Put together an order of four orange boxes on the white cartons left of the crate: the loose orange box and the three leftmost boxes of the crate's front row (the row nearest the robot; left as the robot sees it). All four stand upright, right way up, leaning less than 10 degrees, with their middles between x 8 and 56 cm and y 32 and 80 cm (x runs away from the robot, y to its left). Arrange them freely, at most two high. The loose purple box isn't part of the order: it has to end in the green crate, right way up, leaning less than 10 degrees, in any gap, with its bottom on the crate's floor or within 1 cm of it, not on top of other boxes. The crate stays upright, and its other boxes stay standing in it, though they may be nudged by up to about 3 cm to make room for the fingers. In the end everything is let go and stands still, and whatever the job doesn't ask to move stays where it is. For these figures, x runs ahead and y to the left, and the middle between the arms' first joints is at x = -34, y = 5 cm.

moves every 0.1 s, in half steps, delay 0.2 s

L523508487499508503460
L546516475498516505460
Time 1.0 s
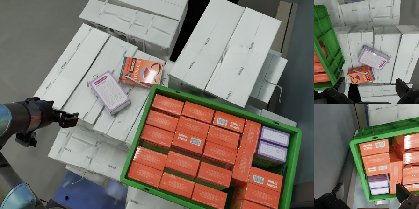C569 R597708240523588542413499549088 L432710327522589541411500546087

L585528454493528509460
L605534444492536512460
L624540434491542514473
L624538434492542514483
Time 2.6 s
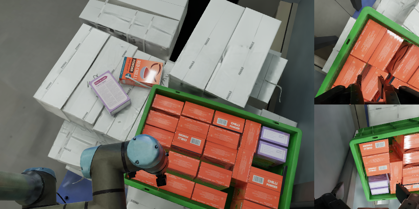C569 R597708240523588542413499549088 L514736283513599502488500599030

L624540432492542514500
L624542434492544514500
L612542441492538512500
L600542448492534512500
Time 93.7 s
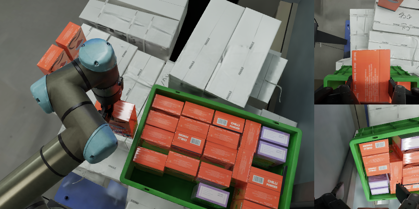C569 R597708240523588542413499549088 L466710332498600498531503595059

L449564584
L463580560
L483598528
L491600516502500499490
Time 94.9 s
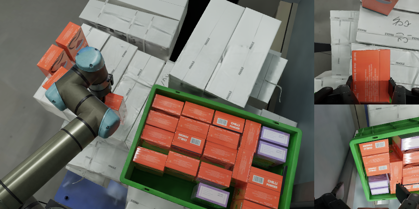C569 R597708240523588542413499549088 L454760351499600500531500595059

L501546502
L500538500
L501518502500500500521
L500508500500500500521
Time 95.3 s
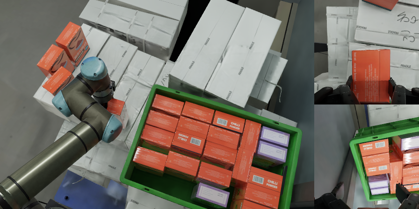C569 R597708240523588542413499549088 L455768351499600500531500595059

L501500502500500500521
L500500500500500500516
hold
hold
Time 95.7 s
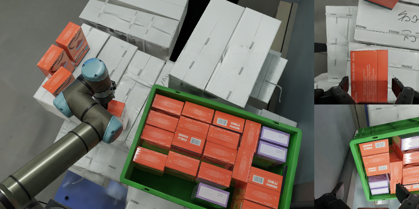C569 R597708240523588542413499549088 L454770351499600500531500595080

hold
L500480500
L500460500
L498426494
L496410489
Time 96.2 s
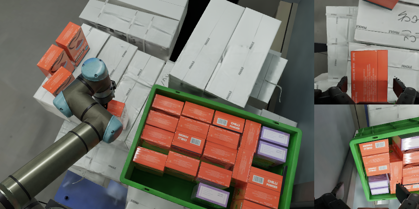C569 R597708240523588542413499549088 L454766351499600500531500595081

L492404484
L490414480
L491436482
L494452485
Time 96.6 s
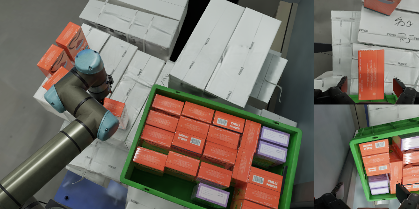C569 R597708240523588542413499549088 L453749348499600500531500595081

L497476493
L499488496
hold
hold
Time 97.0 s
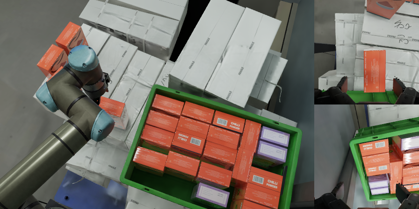C569 R597708240523588542413499549088 L452745347499600500531500595081

hold
hold
hold
hold
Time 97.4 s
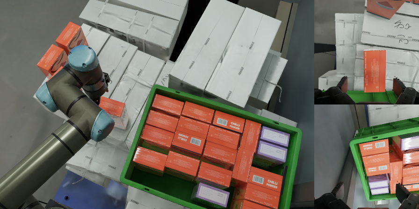C569 R597708240523588542413499549088 L452745347499600500531500595081

hold
hold
hold
hold
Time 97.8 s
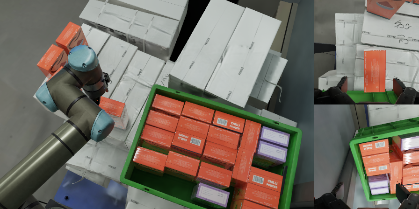C569 R597708240523588542413499549088 L452744347499600500531500595081

hold
hold
hold
hold
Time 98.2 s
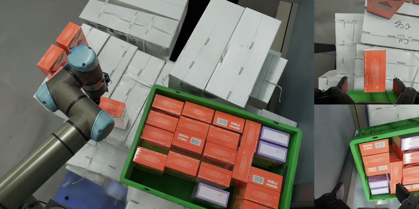C569 R597708240523588542413499549088 L452744347499600500531500595081

done
